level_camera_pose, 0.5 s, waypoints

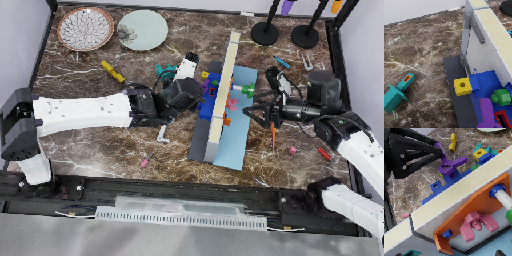R 178 706 365, -84 43 34, 52 43 74, 68. L 13 722 443, 35 52 78, 91 0 -41, 23. Camera 926, 2 92 39, 100 -2 0
R545677341416543534552543574068 L503681361535552578591500459023

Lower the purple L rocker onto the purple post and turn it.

R545677341416543535552543574068 L503681361535552578591500460011
